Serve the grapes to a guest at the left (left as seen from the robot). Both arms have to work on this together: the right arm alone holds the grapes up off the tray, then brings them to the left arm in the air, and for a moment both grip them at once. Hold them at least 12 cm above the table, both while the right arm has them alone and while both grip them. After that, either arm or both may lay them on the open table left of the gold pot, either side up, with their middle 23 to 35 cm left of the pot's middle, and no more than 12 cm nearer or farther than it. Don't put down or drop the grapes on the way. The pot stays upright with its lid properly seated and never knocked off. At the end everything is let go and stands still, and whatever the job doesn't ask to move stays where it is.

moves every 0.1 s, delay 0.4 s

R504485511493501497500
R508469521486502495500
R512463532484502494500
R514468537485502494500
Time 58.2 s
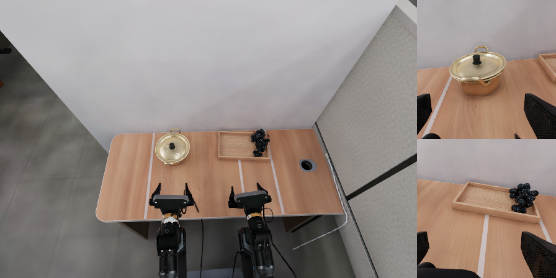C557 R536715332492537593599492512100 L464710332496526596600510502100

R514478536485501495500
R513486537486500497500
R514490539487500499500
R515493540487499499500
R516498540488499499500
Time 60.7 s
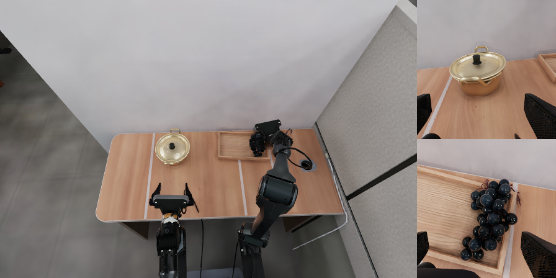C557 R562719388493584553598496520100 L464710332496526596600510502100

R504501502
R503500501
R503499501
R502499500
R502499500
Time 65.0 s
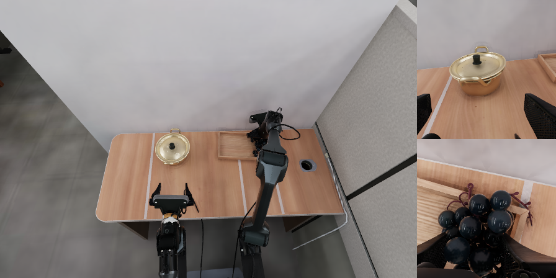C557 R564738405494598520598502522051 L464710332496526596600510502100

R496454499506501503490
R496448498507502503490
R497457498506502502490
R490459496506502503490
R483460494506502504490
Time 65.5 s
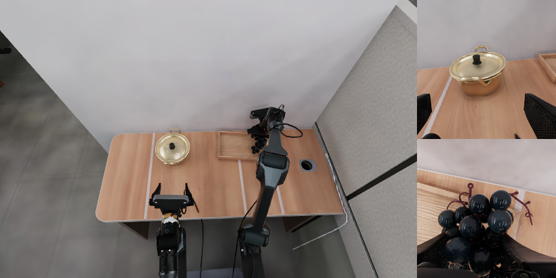C557 R563728405493596526598502522051 L464710332496526596600510502100

R476456492507503506490
R480466493505502505490
R473473491504502505490
R467479489503502505490
R460478488504502506490
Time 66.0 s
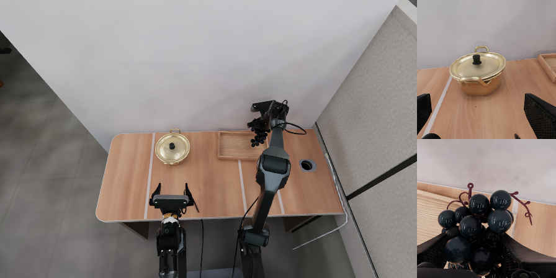C557 R560714405491594534598502519051 L464710332496526596600510502100

R470480493505501505490
R470480494506502505490 L503492505501502500500
R466480493505502505490 L506485511503504501500
R462480491505503505490 L508477515504505501500
R469482494505502504490 L507477512505505501500
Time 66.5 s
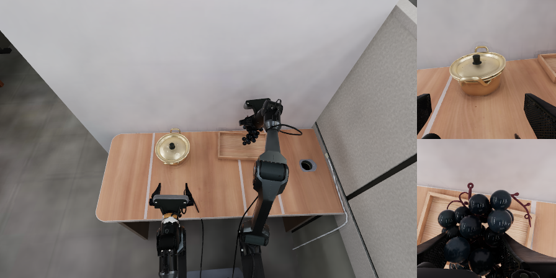C557 R548706402487592537598507516051 L464710332496526596600510502100

R470482493505502504490 L509475513506505500500
R467481492506503504490 L511476515506506500500
R463480491506504505490 L513474519506507500500
R471482494505502504490 L510478514505505500500
R472482494505502504490 L511479515505505500500
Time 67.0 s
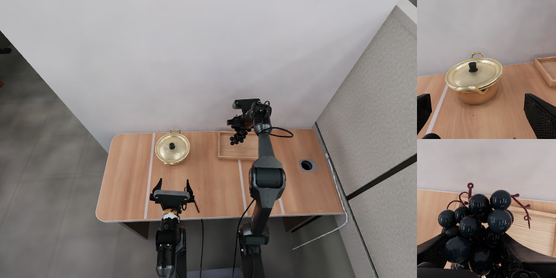C557 R534701399483590541598512515051 L465707336500525597599511497100

R469482492505502504490 L513480516505506500500
R465480491506504505490 L516478519506507500500
R472482493505502504490 L512481514505505499500
R472482494505502504490 L514481515505505499500
R469481493506502504490 L517483516505507499500
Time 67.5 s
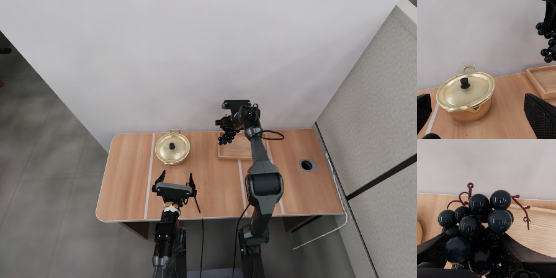C557 R521697396479587545598517512051 L469701341507521598599513490100

R467481492506503504490 L519482518505507499500
R473482493505503504490 L515483514505506499500
R478483494505502503490 L514485512505505500500
R481485495505502503490 L514488510504505500500
R483484496505502503490 L514489510504505499500
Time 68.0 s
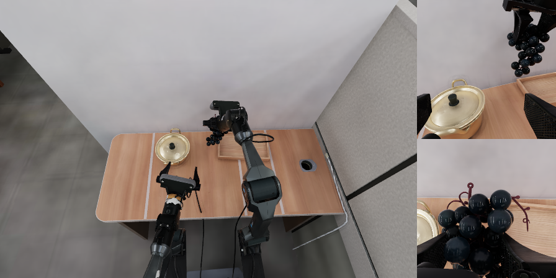C557 R507693392477584549597521510051 L475696347515517597598513483100

R485485497504502503490 L512490509503505499500
R488486498504501502490 L511490508503504499500
R491486499504501502490 L509491506503503499500
R492485500504501502490 L507491506503502499500
R493485500505501502490 L507492505502502499500
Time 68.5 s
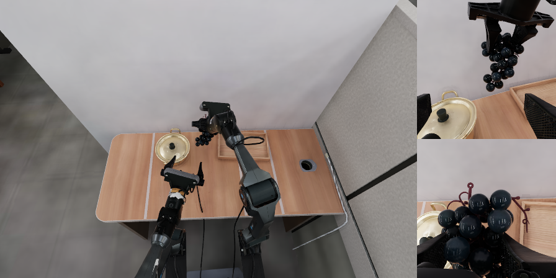C557 R497691390475582552597525508051 L479693351521514597597514478100

R493484500505501502490 L507492506502502499500
R493485500505501502490 L507492506502502499500
R495485500504500502490 L505492505502502499500
R498486501504500501490 L504493503
R500486501504500501490 L503493502
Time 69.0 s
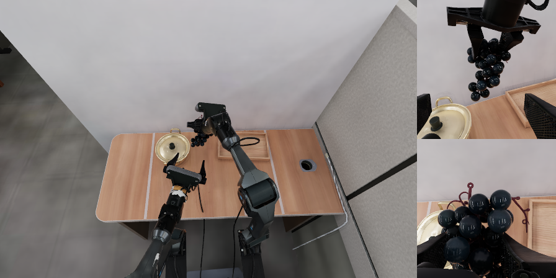C557 R493690388474581553596526507051 L482692353524512596595515474100

R501486501504500501490 L502494503
R501487502504500501490 L501494503
R501487502504500501490 L501494503
R501488502503500501490 L501495502
R501492501 L500497501
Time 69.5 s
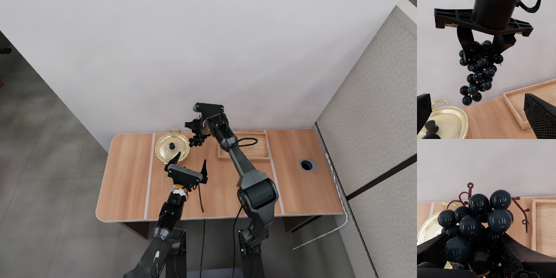C557 R491690388474581553596526507051 L484691353526512596595514472100

R501496501
hold
hold
hold
L502504515502500504500
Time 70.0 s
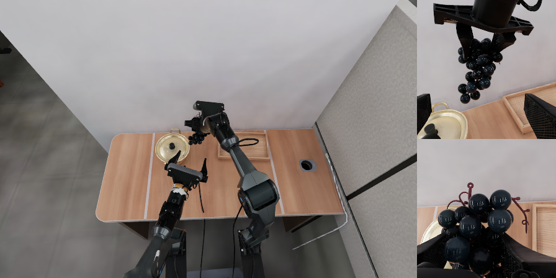C557 R491686388473579556596527508051 L484690354526510596595514472100

L504508529503500507500
L505508532505500509500
L506505535506500509500
L506505537505500509500
L504503532504499506500
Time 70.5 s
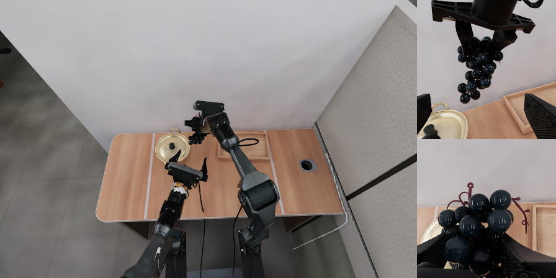C557 R491686388473578556596527508051 L484691357526511596595515472100

L503502528503499504500
L503501525502498502500
L503501523
L501501516
L502501512
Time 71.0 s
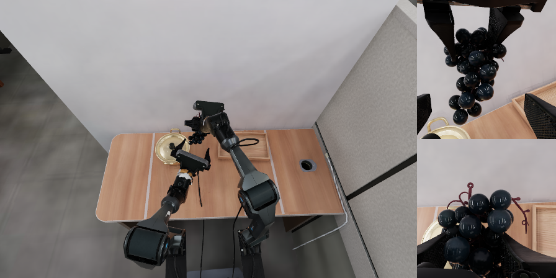C557 R491686388473578556596527508051 L487695371526510596592528472100

L503501510
L503500510
L503500509
L503500508
L503500508
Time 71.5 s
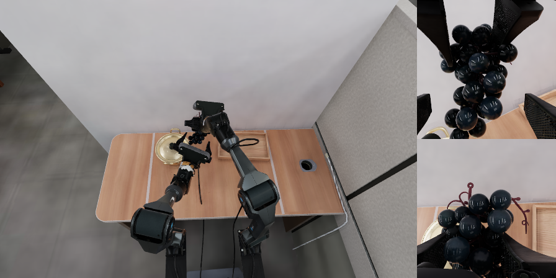C557 R491686388473578556596527508051 L488696379525510596592529474100

L503500508
L503500505
L502500502501500500460
L502500500500500500460
L501499500500500500460
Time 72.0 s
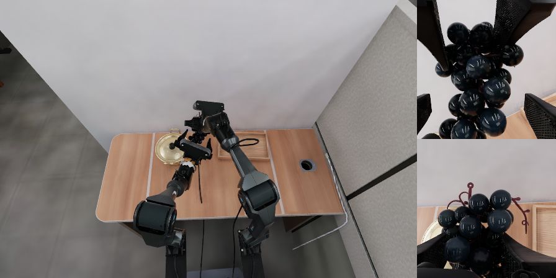C557 R491686388473578556596527508051 L489696383524510596592529474100

L501499499500500500460
L501500499500500500460
L499501499500500500460
L499501499500500500460
L499501499500500500460
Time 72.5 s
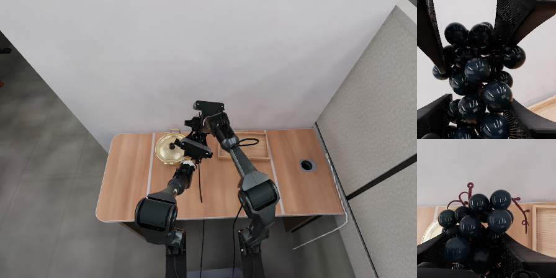C557 R491686388473578556596527508051 L489696385525509596592529474048

hold
hold
hold
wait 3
R501500500500500500540
R501500500500500500540
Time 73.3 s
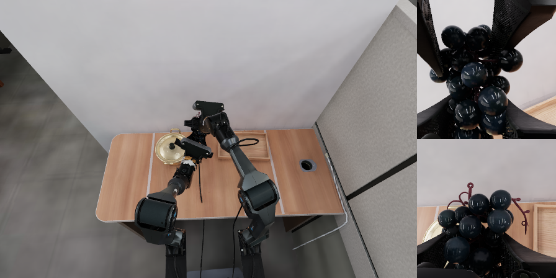C557 R490686388473578556596527508051 L490696385525509596592529474043

R501500500500500500538
R500500500500500500518 L501498501
L501498501
L501498501
L500498501
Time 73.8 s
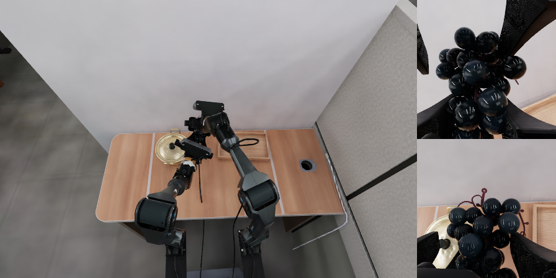C557 R491686388473579556596527508084 L489697384525509596592529473043

L500498501
R503488492501500500500 L500498501
R508475485502500501500 L501498501
R509471483503500501500 L501498501
R515467480504500500500
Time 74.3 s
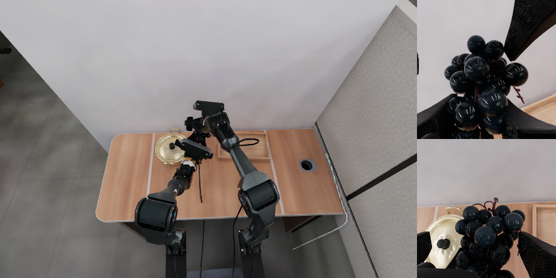C557 R491686388473579556596527508094 L489697384525510596592529473043

R520468479504500499500
R519475482
R525486487502499495500 L484502499497495500490
R532496490502498491500 L469503498494491499490
R533502492502497490500 L463504497492489498490
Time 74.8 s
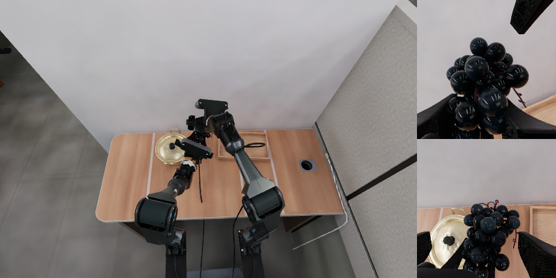C557 R494677383472576559596528509094 L490696384525509596592529473043

R535507492501497489500 L458503495491487497490
R536508493501497488500 L456504494491486496490
R534508494501498489500 L458503494492487496490
R535508494502498489500 L458503494492486495490
R536508494502497489500 L457503494491486495490
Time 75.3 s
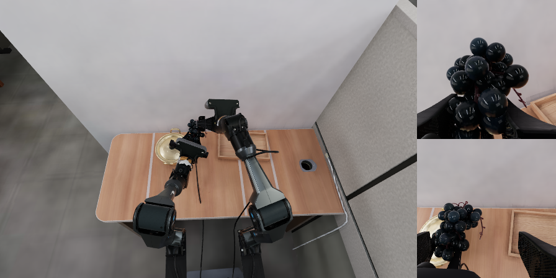C557 R505672380477575562597519513094 L482697384517515597594528479043

R533506495503497489500 L460501495492487495490
R521503498502498493500 L458501495492486494490
R509500499502499497500 L458501494492485494490
R502500500 L461500494493487495490
L460501494493486494490
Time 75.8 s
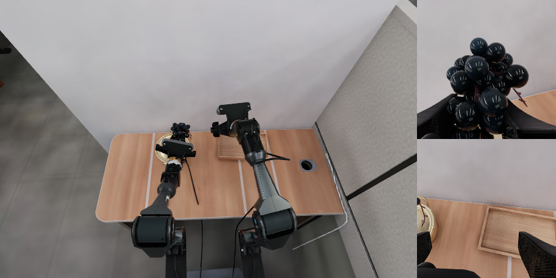C557 R520675378486577563599504516094 L464700382500527596597522494043

L458501494492486494490
L461500495493487494490
L460502494492486493490
L459505494492486492490
L462508494492487493490
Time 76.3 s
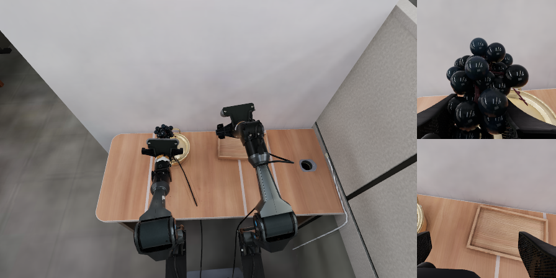C557 R523676377489577563598500518094 L448701380484538591598516511043

L461512494491486492490
L460514494491486491490
L463514495492487491490
L464518495492487491490
L464522495492487491490
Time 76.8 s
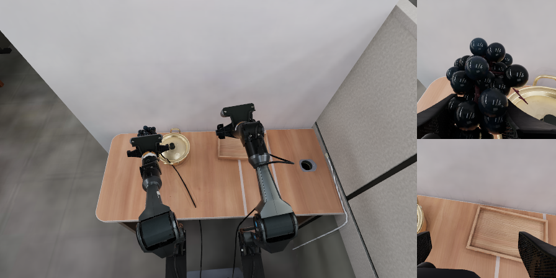C557 R523675377489576564598500518094 L431702378471549582596511527043

L465523494492488492490
L468528494492490493490
L470532494492491494490
L472535495492492494490
L474537495493492494490
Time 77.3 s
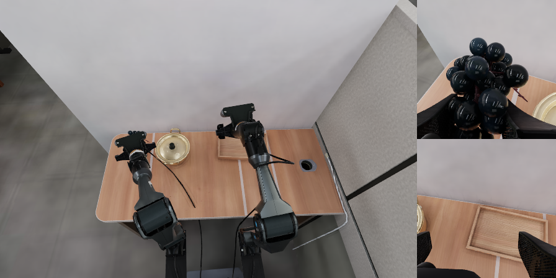C557 R523675377489576564598500518094 L416708377463561570590503544043

L475538495493493495490
L477536495494494496490
L482532497496496498490
L487527499498498499490
L490522500
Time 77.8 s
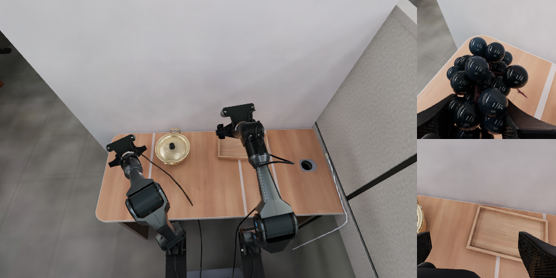C557 R523675377489576564598500518094 L404722375461571558584501555043

L492516500500499500490
L495514499
L498513499
L499512499
L499512498
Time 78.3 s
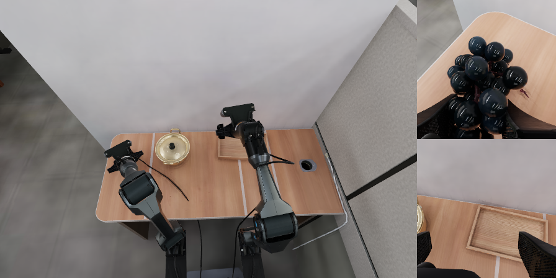C557 R523675377489576564598500518094 L399734374461576552581501559043

L500512497
L500512496
L500512496
L500510496
L500507496
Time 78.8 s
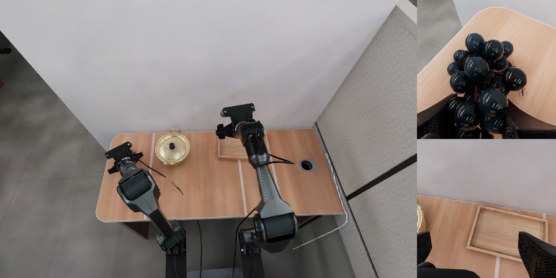C557 R523675377489576564598500518094 L397738374461576553581501558043

L501505496
L501504496
L501504496
L501503497
L501502498
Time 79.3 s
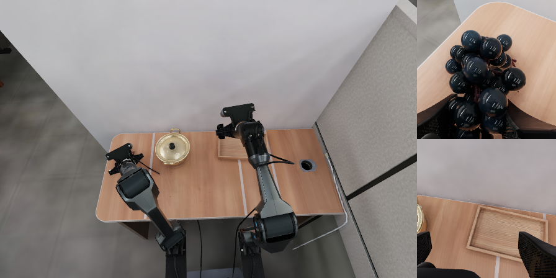C557 R523675377489576564598500518094 L397741374461576553581501558043

hold
hold
hold
hold
L500500500500500500540
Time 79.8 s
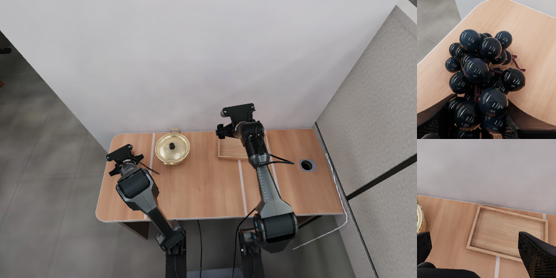C557 R523675377489576564598500518094 L397742373461576552581501559043

L500500500500500500540
L500500500500500500540
L500500500500500500527
L500500500500500500511
hold
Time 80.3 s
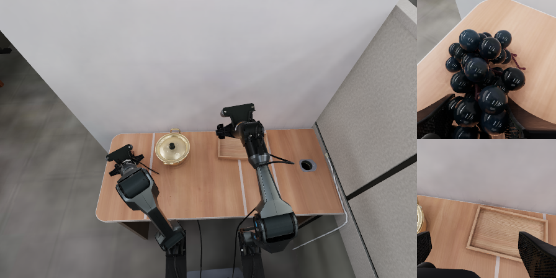C557 R523675377489576564598500518094 L397742373461576552581501559058

hold
hold
hold
L504486495
L508472490
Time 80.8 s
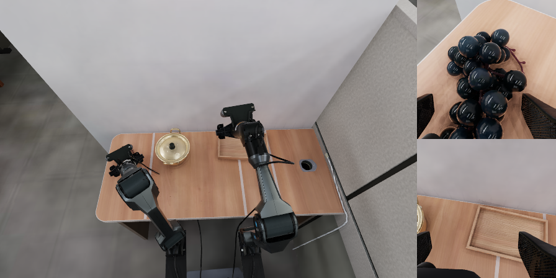C557 R523675377489576564598500518094 L397742373461576552581501559094

L512461484
L514456481
L520457474
L525458468
L529460462
L530461460
L521475471
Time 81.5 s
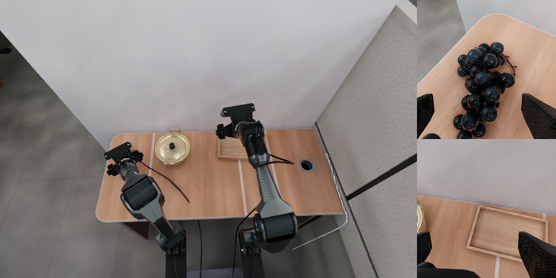C557 R523675377489576564598500518094 L400729369460575553581501559094

L512489484
L505498493
L503500496
L503499497
L503499497
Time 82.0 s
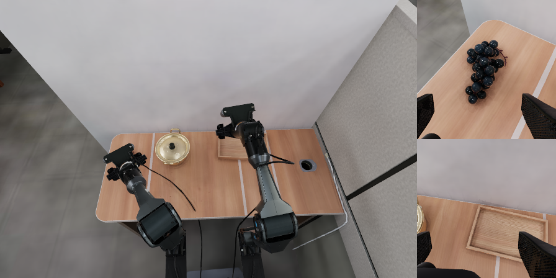C557 R523675377489576564598500518094 L410714357460574554581501559094

L502499498
hold
hold
hold
hold
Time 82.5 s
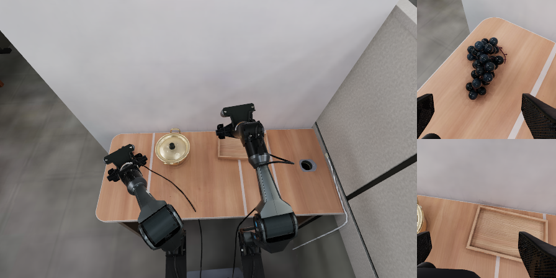C557 R523675377489576564598500518094 L410714356461575553581501559094

hold
hold
hold
hold
hold
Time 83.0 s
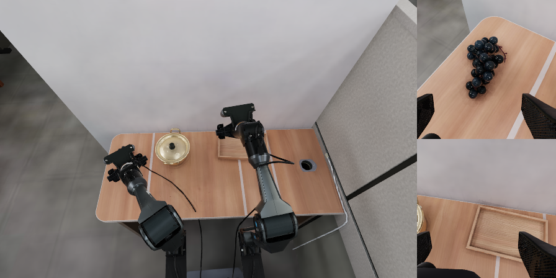C557 R523675377489576564598500518094 L411714356461576553581501559094

hold
hold
hold
hold
hold
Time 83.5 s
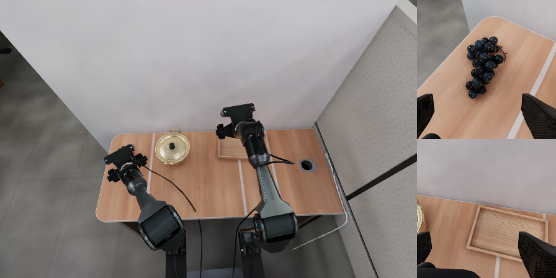C557 R523675377489576564598500518094 L411714356461576553581501559094

done
